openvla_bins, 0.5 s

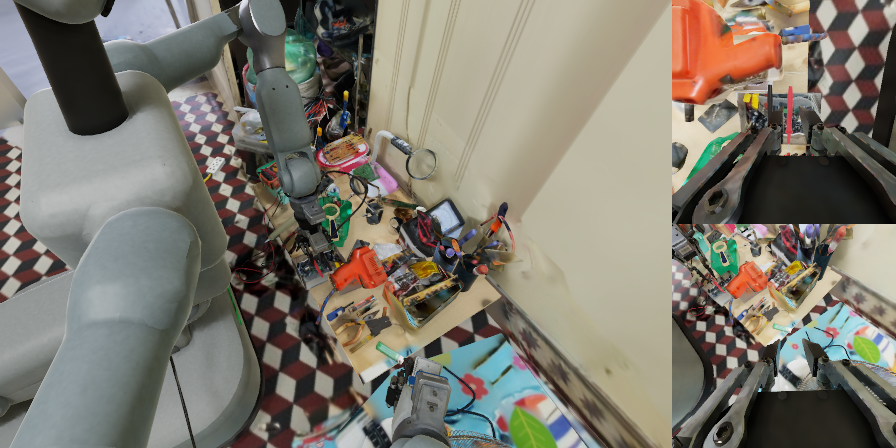R 145 298 656, 16 4 99, 96 21 -16, 32. L -57 114 1002, 11 77 62, -88 37 -30, 21. Camera 955, 1 -62 -79

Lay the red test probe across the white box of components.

128 128 128 128 128 128 85 115 72 121 114 116 96 55
